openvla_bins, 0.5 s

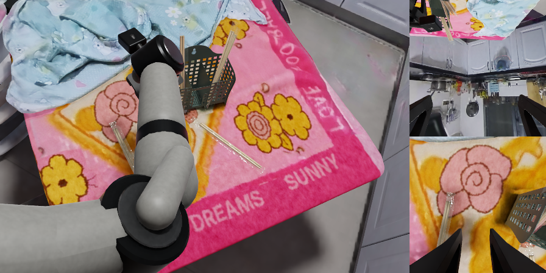R -134 -100 761, -43 17 89, 73 -51 45, 29. L -296 -299 491, 55 -6 83, -54 -78 30, 89. Camera 788, 15 -46 -88

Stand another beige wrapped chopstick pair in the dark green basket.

97 165 150 106 158 135 85 128 128 128 128 128 128 252
